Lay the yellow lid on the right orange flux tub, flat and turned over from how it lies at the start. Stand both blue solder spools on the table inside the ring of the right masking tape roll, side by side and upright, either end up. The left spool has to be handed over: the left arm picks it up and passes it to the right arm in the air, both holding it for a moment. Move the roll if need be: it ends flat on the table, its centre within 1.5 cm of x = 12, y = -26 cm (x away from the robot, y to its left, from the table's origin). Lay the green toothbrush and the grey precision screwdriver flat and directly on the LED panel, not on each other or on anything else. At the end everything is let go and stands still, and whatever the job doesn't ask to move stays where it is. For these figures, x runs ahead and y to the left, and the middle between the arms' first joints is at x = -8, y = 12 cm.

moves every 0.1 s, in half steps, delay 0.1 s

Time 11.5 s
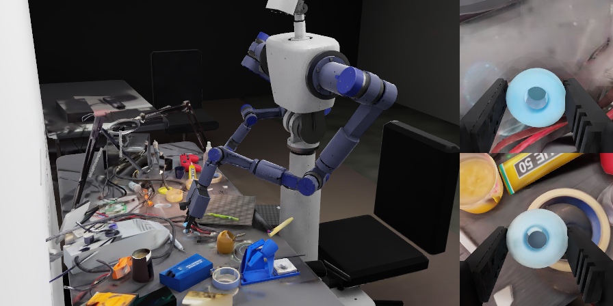C520 R482709769445582512522500598035e602642792 L458719651463593492479500598034e566666627

R521504525500506500490
R504500506
hold
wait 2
R479514505
R457528512
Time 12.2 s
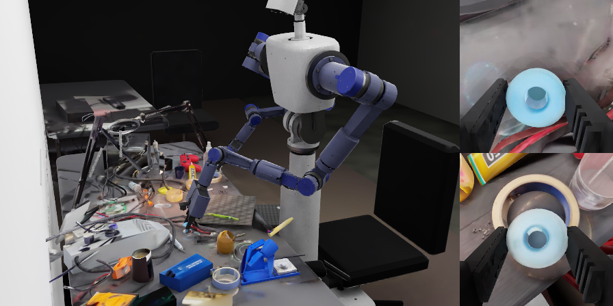C520 R483710773445582514525500597035e605638794 L458719651463593492479500598034e565666627

R473536509
R496540505
R518524502
R532506501
R538502501
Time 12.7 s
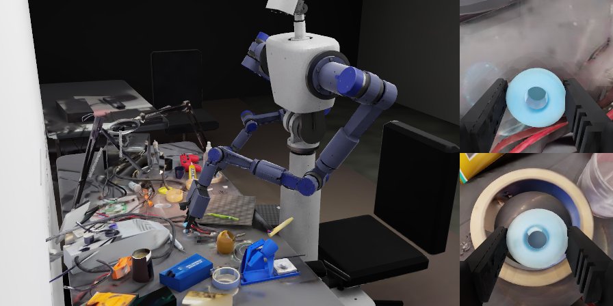C520 R482717775444582514525500597035e602642795 L458719651463593492479500598034e565666627

R538502501
R505502504
R471500504
R458500504
R463502503
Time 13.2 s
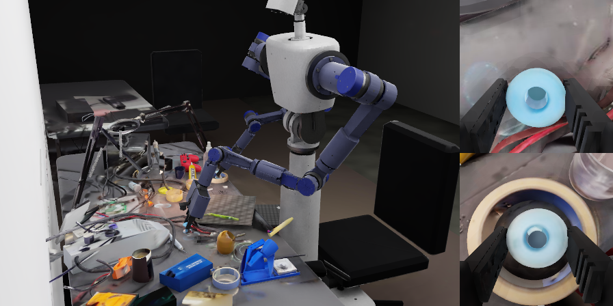C520 R483718775445582514525500597035e604640796 L458719651463593492479500598034e565666627

R478508502
R491514501
R497510501
hold
hold
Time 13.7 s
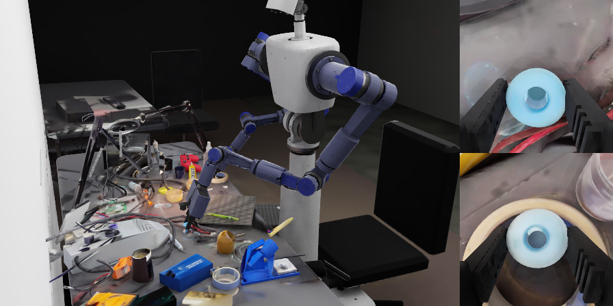C520 R479720776445582514525500597035e600645796 L458719651463593492479500598034e565666627

hold
R500500500500502500514 L493488495
R500500500501502498509 L485476490
R500476496 L487452495
R497452490 L494434498
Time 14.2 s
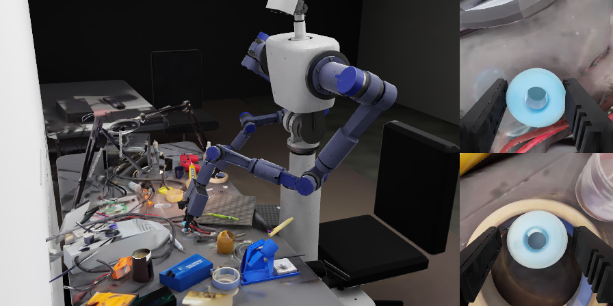C520 R479719776445582515525500597045e599645795 L456716650463593491479501598034e564665626

R491436467498500499506 L502434507515498506490
R485426443496498500506 L508438514530496511490
R471436417484494498500 L519442524547496517490
R463452399472488494500 L527442531559494520490
R454458389463484495500 L529442530563494521490e583524501
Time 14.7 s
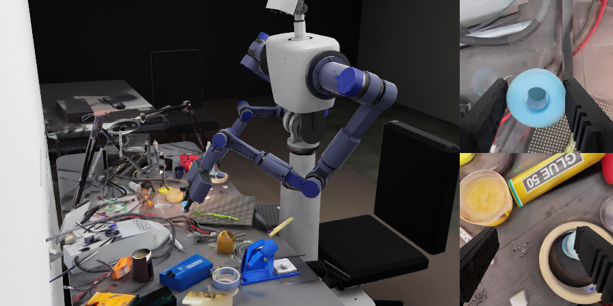C520 R474703761446584505521507598049e596648787 L458697654454587515478472593034e570667627

R452464386460482494500 L529442532563494521490e587520507
R458458389458482493500 L531444533563494519490
R467454392456480492500 L531442531563494521490
R481448397452478493500 L531442533563494521490
R488438400450478492500 L529442530563494519490
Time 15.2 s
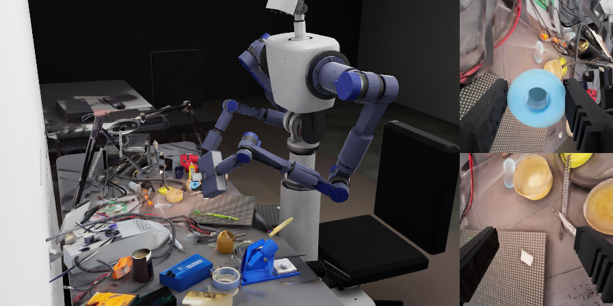C520 R465691731455581462506545589049e577661782 L465681663437553556485420559034e593671630

R504432408446474491500 L530442528563494519490
R514424411444474490500 L529440530565494520490
R523420415442472489500 L528444527561492518490
R528418419440472490500 L527446525558494517490
R528420423442474489500 L521458518545496512490
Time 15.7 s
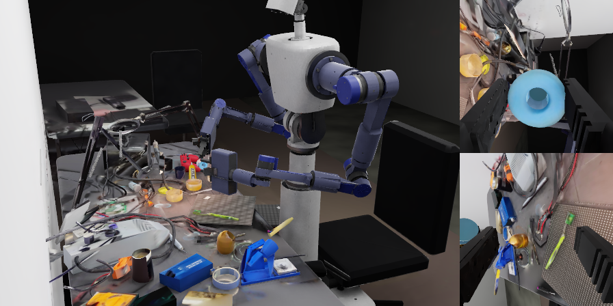C520 R468672706477551417493584554050e564668782 L473664671428501569502400504034e610670637

R530422426444474490500 L514470514533496508490
R521442444458480493500 L506486507516498504490
R515456459470486493500
R508476479484492496500 Le502504488
R502494494 Le502504488
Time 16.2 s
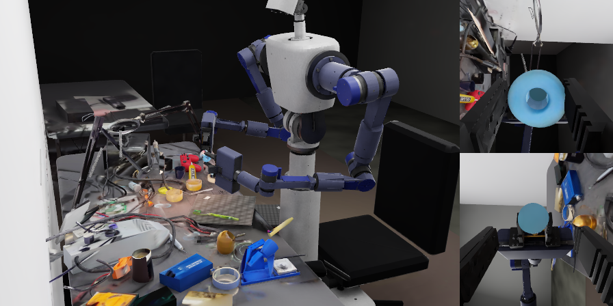C520 R473657692496516401493598516050e559669778 L475660673427484566507401485034e614667643

hold
hold
hold
R498506471501500503500
R495514445
R496510443
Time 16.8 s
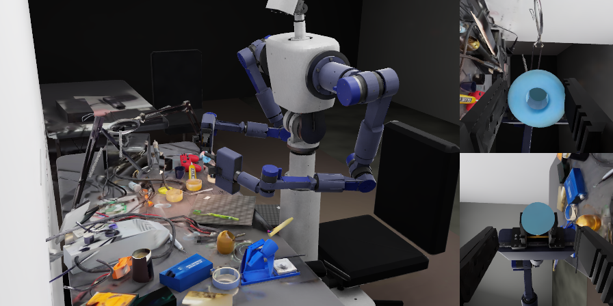C520 R473657688496516401493598516050e559669776 L475660673426485566507401485034e614668642

R497508450
R499506463
R500502472
R499500485499498502473
R500500496499498502473
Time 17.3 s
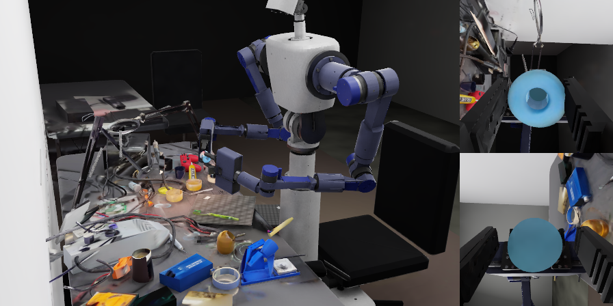C520 R473659677496515401492598516044e558667770 L475660673426485566507401485034e614668642

R500500500500500500485
R500498500500500500489
R500500500500500500489
R500500500500500500489
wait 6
L500500500500500500517
L500500500500500500517
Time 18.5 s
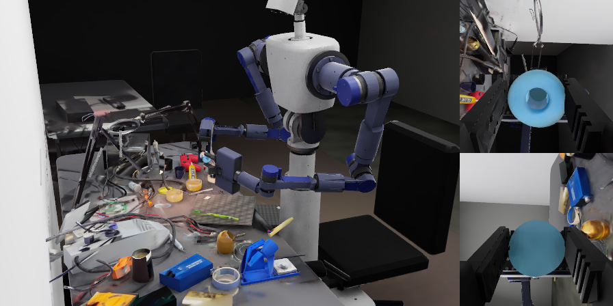C520 R473659677497515401492598515034e557667770 L475660673426485566507401485041e614668641

L500500500499500502509
hold
hold
hold
R492500523502502501490 L518506479
R481500544506502500490 L535510457
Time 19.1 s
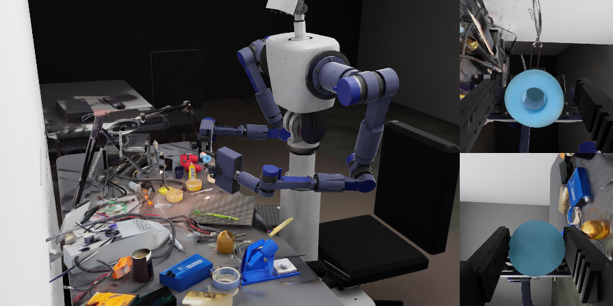C520 R472659678496515401492598516034e557667771 L476659672427484566508402485050e614668640

R482524566523508502490 L528518447490506503500
R483548581539516504490 L520526441481510506500
R483564592551522506490 L493540433457522514500
R485572599557524506490 L471554429435534519500
R488574602558524504490 L458556423430538521500
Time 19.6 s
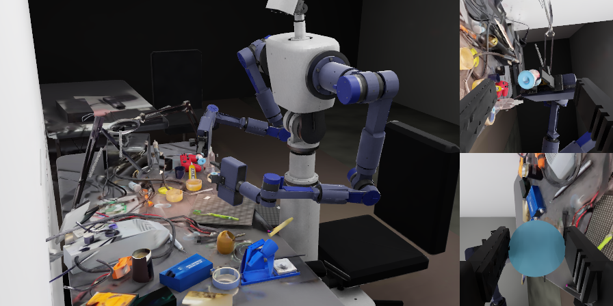C520 R466672700481550416494585552034e559669780 L478669655439500580516402512050e607672617

R488574602557522506490 L458558418430538523500
R497570601554520505490e525496531 L455554419430538523500
R505564602552520504490 L455550419430538521500
R516556602547520505490 L456558424430538521500
R524554603544518503490 L454562428430538523500
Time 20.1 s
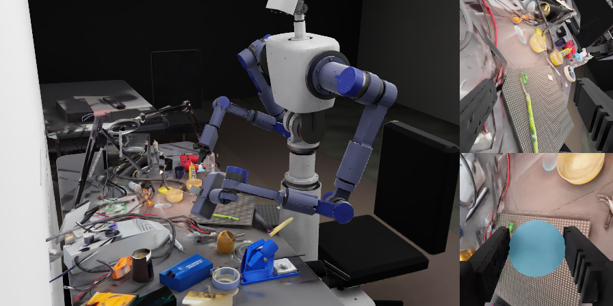C520 R466688726465580452504553585034e566667787 L469684637464542583544429555050e581669586

R539550602540516502490 L458572435430538521495
R545544602537516503490 L457576444432538522495
R554540603535514504490 L460582453435536521489
R560538603533512504490 L463584463435534519491e452480508
R559536599532512501490 L469568474450526514492e467488515
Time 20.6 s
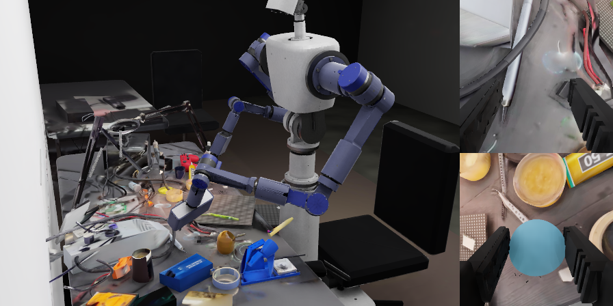C520 R477701753457590488517521596034e585657795 L458705622476582551576482563041e562659575

R557534594530512500490 L478550485466518511494
R546526572523508502490 L489524494483510506500
R532518552515506501490 L498504499
R518510526507502498490
R505502504
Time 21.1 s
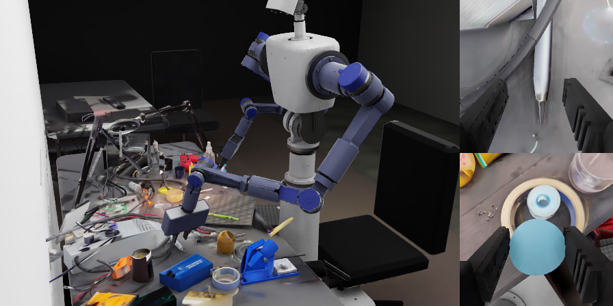C520 R488707772456589510525501597034e599645802 L455714619476590535583500556035e558658577

hold
hold
hold
R495506502497500490490 L504514508501506498489
R489512502493502478490 L506530513501510498489
R485514501493502474490 L502526511500506500494
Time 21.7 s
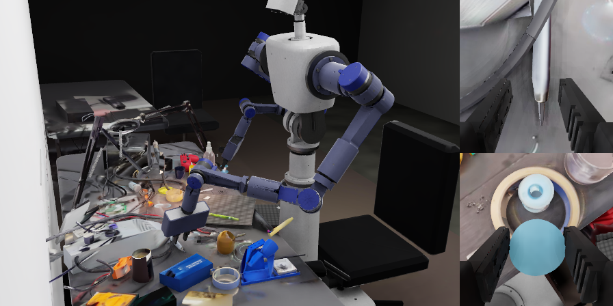C520 R489709773462592510525500597034e597647802 L455716619477591536585500553028e557658578

R482514502493502474490 L498520510
R484516498493502485490 L497520509
R491520501496500492490 L497520509
R490518505 L497518508
R483512506 L495518507
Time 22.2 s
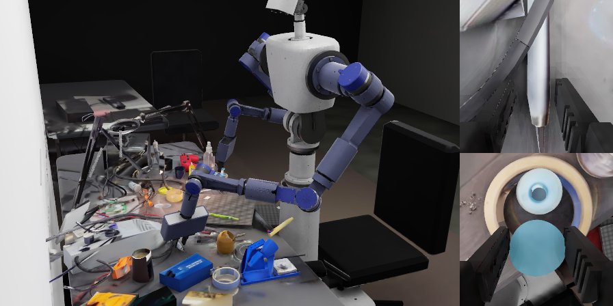C520 R486714774478597505526501597034e585658797 L454722622478590536586500552025e556658580

R489512502503500510490 L499510504500500500489
R498514499506500519490 L499500502500500500489
R507510498505500521490 L500500500501500498481
R511504498505500521490 L500500500500500500484
R510504497506500519490 L500500500500500500485
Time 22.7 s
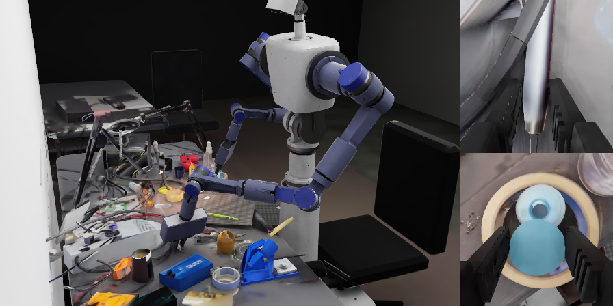C520 R483716774464593508526501597034e590654799 L453723623478590537586500552016e556658581

R510504497506500517490 L500500500500500500485
R514504497503498510490 L500500500500500500485
R521506495e515484510
R511504498
R503504499
